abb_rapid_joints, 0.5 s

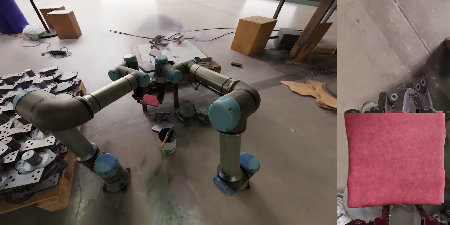R joints 124 -70 74 -95 -88 141, 449 95 286, 0 4 -100, 96 -27 -1, 31. L joints 60 -94 101 -98 -93 76, 459 254 288, -2 -5 -100, 97 -26 0, 30. Camera -340 57 954, 71 -1 -71, -2 -100 0
T_ROB_R: MoveAbsJ [124.5,-70.2,74.1,-95.4,-88.4,140.6], vmax, fine, tool0;
T_ROB_R: g_MoveTo 30.9;
T_ROB_L: MoveAbsJ [60.3,-93.8,101.0,-97.6,-93.2,75.6], vmax, fine, tool0;
T_ROB_L: g_MoveTo 30.0;

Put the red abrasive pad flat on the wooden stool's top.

T_ROB_R: MoveAbsJ [122.0,-69.4,70.7,-93.2,-88.1,136.7], vmax, fine, tool0;
T_ROB_R: g_MoveTo 30.1;
T_ROB_L: MoveAbsJ [59.6,-90.6,95.8,-96.0,-93.6,73.4], vmax, fine, tool0;
T_ROB_L: g_MoveTo 30.3;
